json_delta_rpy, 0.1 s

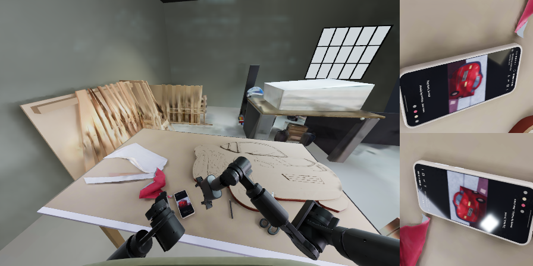R 551 1 109, 40 31 -86, -79 -36 -50, 76. L 475 160 102, 49 12 -87, 79 36 49, 76. Base. Camera 112 -1 751, 87 0 -50, 0 -100 0

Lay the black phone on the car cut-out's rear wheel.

{"right": {"grip": 1.00}, "left": {"grip": 0.99}, "base": {"forward": 1.0, "left": -4.8, "turn_left": 0.2}}
